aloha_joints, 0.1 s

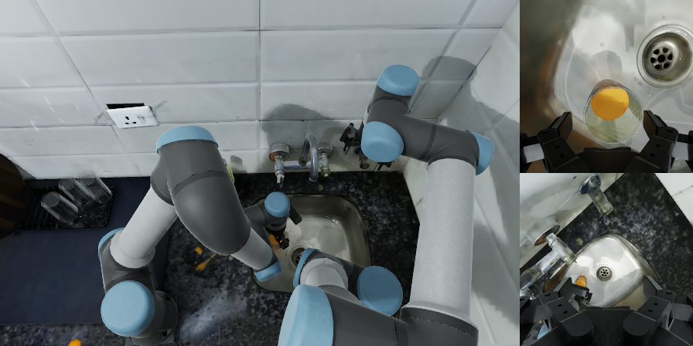R joints -205 -117 116 -90 -91 17, 332 -316 312, 1 -2 -100, -66 -75 1, 85. L joints -251 -53 128 -165 -90 -11, 276 -82 -109, 0 0 -100, -87 -50 0, 82. Camera -137 -1 1042, 52 -3 -86, -6 -100 0
[-4.384, -0.920, 2.231, -2.883, -1.570, -0.195, 0.96, -3.570, -2.039, 2.024, -1.571, -1.584, 0.294, 1.00]

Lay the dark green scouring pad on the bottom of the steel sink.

[-4.383, -1.003, 2.242, -2.813, -1.570, -0.143, 0.96, -3.570, -2.039, 2.024, -1.571, -1.584, 0.294, 1.00]
